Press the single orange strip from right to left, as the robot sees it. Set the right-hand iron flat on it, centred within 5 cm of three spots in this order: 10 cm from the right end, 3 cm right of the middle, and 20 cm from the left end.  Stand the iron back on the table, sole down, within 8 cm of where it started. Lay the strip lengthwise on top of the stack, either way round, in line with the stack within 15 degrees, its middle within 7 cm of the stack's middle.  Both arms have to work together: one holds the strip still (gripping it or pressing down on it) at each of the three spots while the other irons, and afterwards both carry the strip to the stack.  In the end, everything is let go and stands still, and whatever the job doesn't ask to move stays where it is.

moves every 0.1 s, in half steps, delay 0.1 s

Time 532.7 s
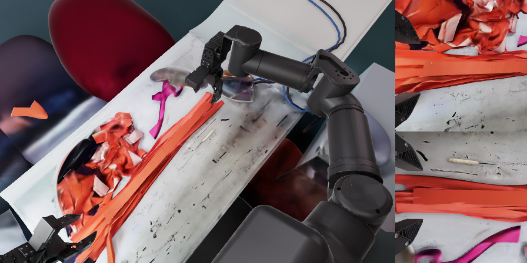C568 R507700366489599487421499561075e589631327 L412698247531586540578501437076e424606151

done
